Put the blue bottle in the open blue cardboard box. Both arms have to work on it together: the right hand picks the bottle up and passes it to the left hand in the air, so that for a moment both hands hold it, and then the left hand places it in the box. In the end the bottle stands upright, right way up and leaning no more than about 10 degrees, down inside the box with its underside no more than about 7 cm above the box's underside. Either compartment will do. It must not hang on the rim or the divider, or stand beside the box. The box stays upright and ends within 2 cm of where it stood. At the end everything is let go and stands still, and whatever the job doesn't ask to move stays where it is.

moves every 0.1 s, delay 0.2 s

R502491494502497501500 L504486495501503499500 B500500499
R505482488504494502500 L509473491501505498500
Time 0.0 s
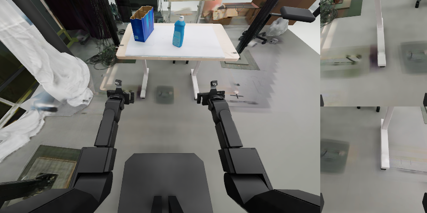C560 R571632351508553584599484500099e579609234 L440630351493551586599514499099e432609233

R511472480506492503500 L511454486504508497500
R521469475506492502500 L511445483505510497500
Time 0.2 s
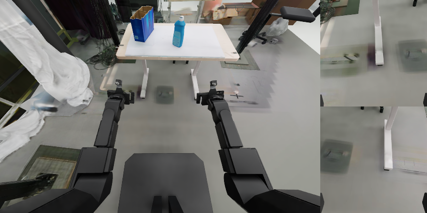C560 R569631351506553585599486502099e579609234 L441630351495553585599513498099e432609233

R521465474507492501500 L510442482506509498500
R517462475508491502500 L509440483506509498500
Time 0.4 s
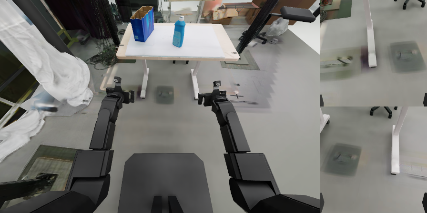C560 R570626347496550587599491510099e584607228 L445620348504552585599510490099e430608231

R516462474508490503500 L510441482506509497500
R517463474507490502500 L508441482506509498500
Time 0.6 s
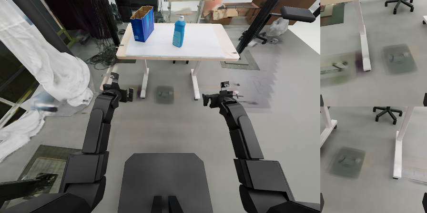C560 R572620342488545588598494516099e590605223 L448610344511550586598508483099e427607229

R517464474507490502500 L509441482505509497500
R516464474507490502500 L509440484506509497500
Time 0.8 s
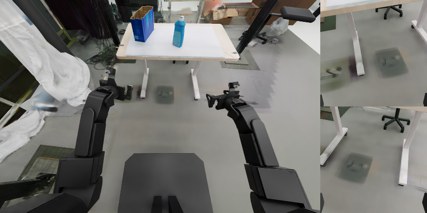C560 R573615338482541589598496522099e594603219 L450602342517549586597506477099e425607229

R516465473507490502500 L510437486507508497500
R515465474507490502500 L509435486508508498500
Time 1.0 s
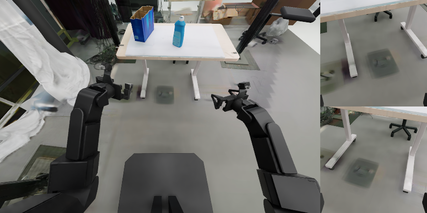C560 R576608334473536589596498529099e600600214 L453594337524549584595503470099e422606229

R514466474506490502500 L511436485508509497500
R514466474507490502500 L509437485507509497500
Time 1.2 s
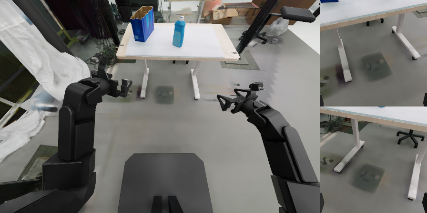C560 R578601329465531589593500536099e606596210 L455583334531547583593502464099e420605231

R514467475507490501500 L509438485507509497500
R513470476505491501500 L510438484508508498500
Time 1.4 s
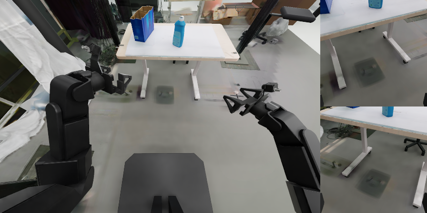C560 R580593322456524586589502545099e612590205 L459570329541543581589500455099e417603237

R511473480505492501500 L508446486507507498500e473476531
R509476482504493501500 L508451488506506497500e468472528
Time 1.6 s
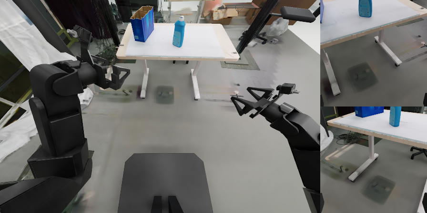C560 R583587317449519584586502551099e616585202 L461560326547541578586499449099e415600243

R506487490502496500500 L504475492503504502500
R505496496 L506488496504502501500
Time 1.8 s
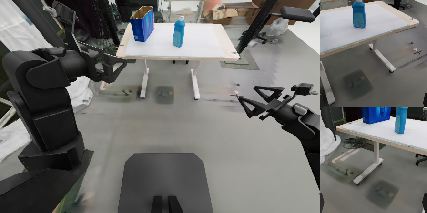C560 R584582314444514582583502556099e619581199 L462549324551536578584497446099e410596248

R501499499 L506499498
L505500498
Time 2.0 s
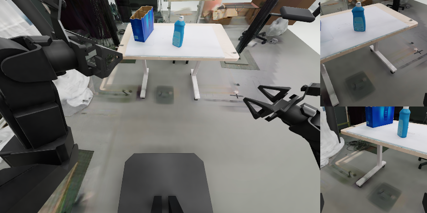C560 R585579312442513581581501558099e621579198 L461545323551536578584500445099e405592251

R502499499 L505500498
R502500499 L505500498
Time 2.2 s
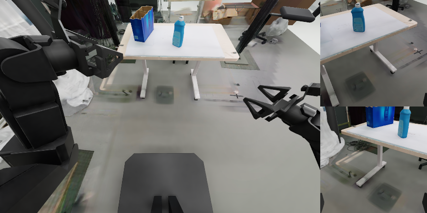C560 R585579312442513580581501558099e621579198 L462545323551535578583501445099e405592251

L504500499
hold
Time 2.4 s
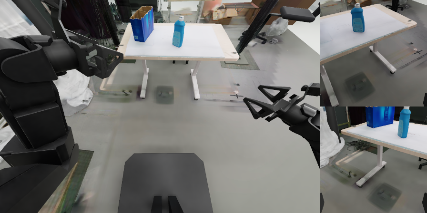C560 R585579312442513580581501558099e621579198 L462544323552535578583501444099e405592251

hold
hold
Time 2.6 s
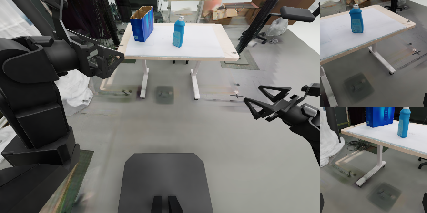C560 R585579312442513580581501558099e621578198 L463544323552535578583500444099e406592252

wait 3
B505500500
B510500501
B515500501
B519499501
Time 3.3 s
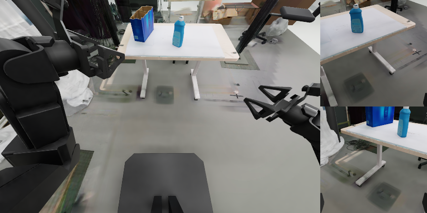C560 R585579312442514580581501558099e621578198 L463545323552535578583500444099e406592252

B520499501
B520499502
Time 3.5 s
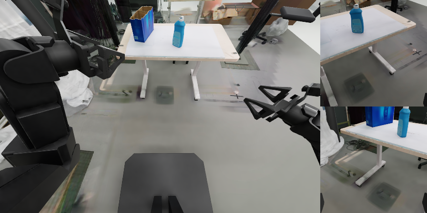C560 R585580312442514580581501558099e621578199 L463545323552535578583500444099e406592252

B520499502
B520499502
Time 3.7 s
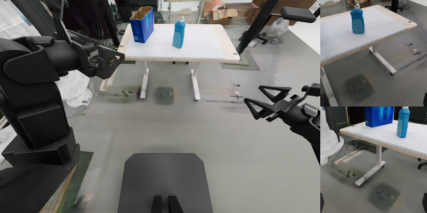C559 R590575314442514580581501558099e626574200 L467540324552535578583500444099e410588253

B521499502
B521499502
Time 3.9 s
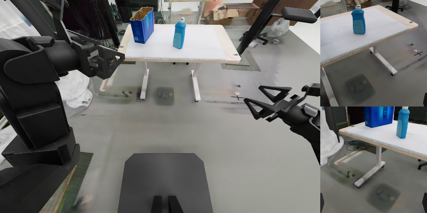C561 R586576309443514581582501558099e621575195 L464541321553535577582500443099e406589250

B521499502
B521498502
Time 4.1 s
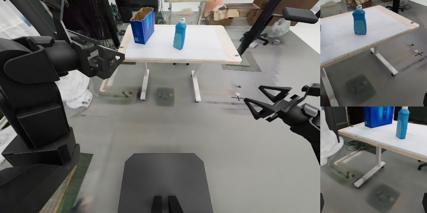C559 R588579312442514581581501558099e624577198 L466544323553535578583500444099e408591252

B521498502
B520498501
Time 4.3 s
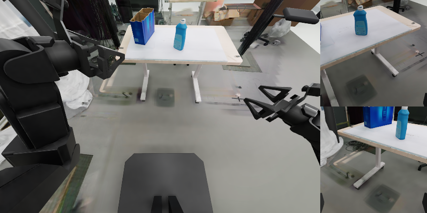C560 R587574314442514581581501558099e623572200 L465539326553535578583500444099e408587255

B520498501
B520498501
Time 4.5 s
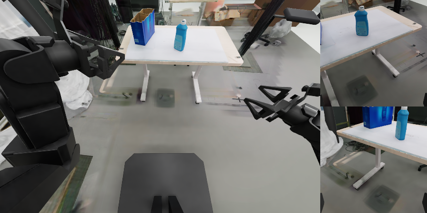C560 R587577310443514581582501557099e621576196 L464542322553535577582500443099e406590252

B520498502
B521498502
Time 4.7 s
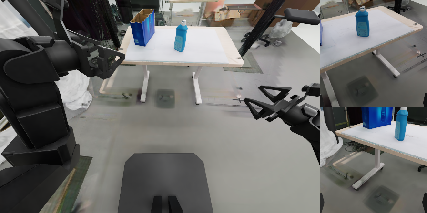C561 R591578309443514581582501558099e626577195 L468543320553535577582500443099e411591249

B521498502
B521498502
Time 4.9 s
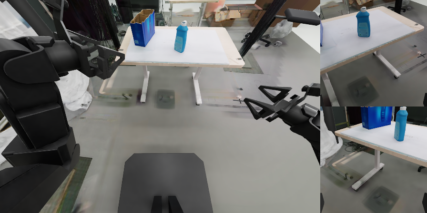C560 R593577311444514582583501556099e625575196 L471542325555535576581500442099e412590256

B521498502
B521498502
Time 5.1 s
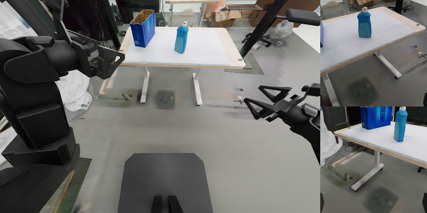C560 R586579312444514581582501557099e620578197 L464545325554535577582500442099e406592255

B521499502
B520499501
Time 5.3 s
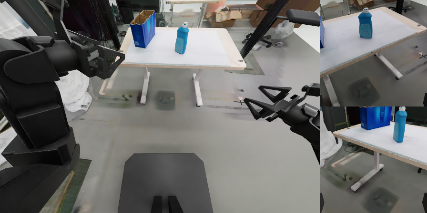C560 R585580309443514581582501558099e620578194 L463545320553535577582500443099e405592250

B520499501
B520498502
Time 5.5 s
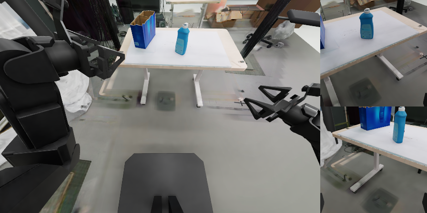C560 R589578311443514581582501557099e623576197 L466543323554535577582500443099e408590253

B520498502
B521498502
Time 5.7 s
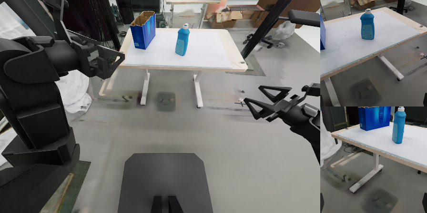C561 R587579314442514581581501558099e623578200 L464545325553535578583500444099e407592254

B521498502
B521498502
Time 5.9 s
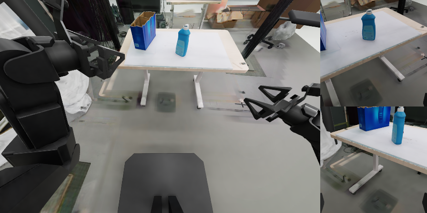C560 R589577310443514581582501558099e624576196 L466542322553535577583500444099e409590251

B521498501
B521498501
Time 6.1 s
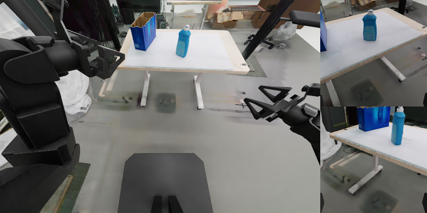C560 R586577308443514581582501558099e621575194 L463542320553535577582500443099e406590250

B520498502
B520499502
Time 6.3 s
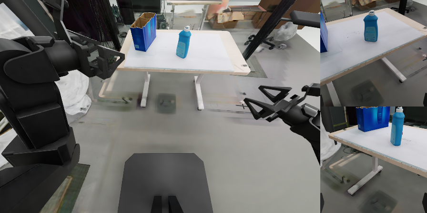C560 R587577312442514580581501558099e623576198 L464542322552535578583500444099e407590251

B520499502
B520499502
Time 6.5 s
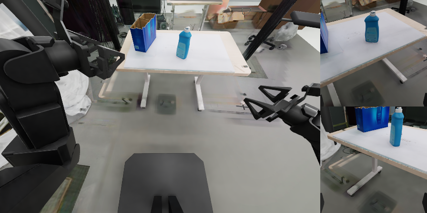C560 R587583310443514581582501557099e622582195 L465548322553535577582500443099e407596251

B521498502
B521498501
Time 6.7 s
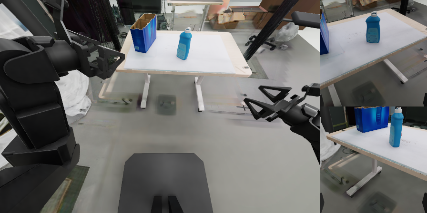C560 R588579309443514581582501557099e622577195 L465544321553535577582500443099e407591251

B521498501
B521498502
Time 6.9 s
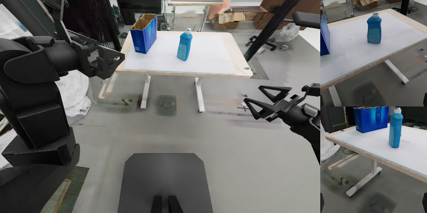C560 R586576309443514581582501558099e621575195 L463541321553535577582500443099e405589250

B521498502
B520498502
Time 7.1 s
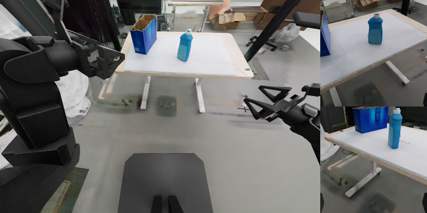C560 R587577310443514581582501557099e621575196 L464542323553535577582500443099e407589252

B520499502
B520499502
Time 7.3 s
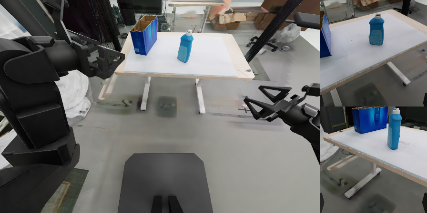C560 R585578311443514581581501558099e620576198 L462543323553535578583500444099e405591252

B521499501
B521498501
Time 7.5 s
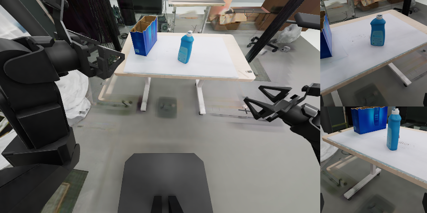C560 R590575305443514581582501557099e625574191 L468540318553535577582500443099e410588247

B521499502
B521499502
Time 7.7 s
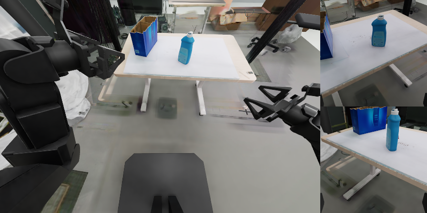C560 R584580306443514581582501557099e619578192 L462545318553535577582500443099e404592248

B521499502
B520499502
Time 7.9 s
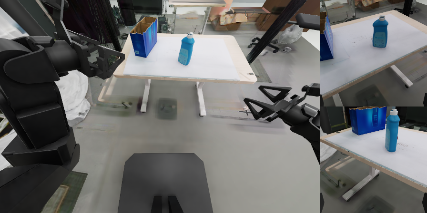C560 R584580310443514581582501558099e619579196 L462545322553535577582500443099e404593251

B520499502
B520499502
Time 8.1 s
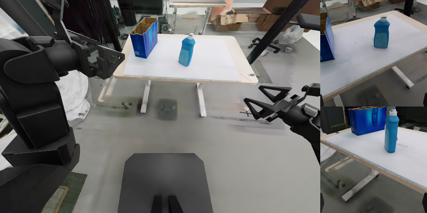C560 R585579308445514582583501556099e617577193 L463544322555535576581500442099e403591253

B520499501
B521499501
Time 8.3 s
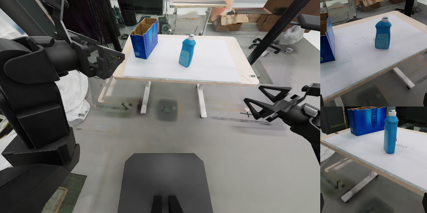C561 R589575304444514581582501557099e623573189 L467540317554535577582500443099e409588247

B521499502
B521499502
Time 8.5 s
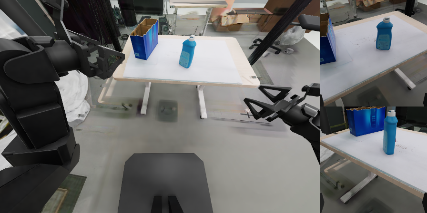C560 R587582309443514581582501558099e622581195 L464547321553535577582500443099e407595250

B521499502
B521499502
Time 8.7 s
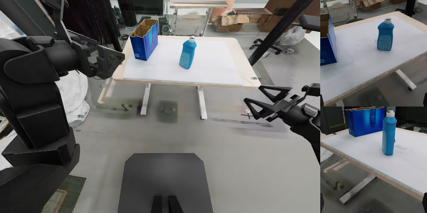C560 R589577310442514581581501558099e624575197 L466542321553535578583500444099e409590251

B521499502
B520499502
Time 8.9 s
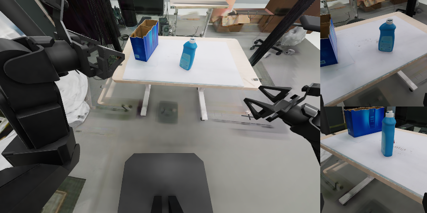C561 R587579308443514581582501557099e621578194 L464544321554535577582500443099e406592251

B520499501
B520499501
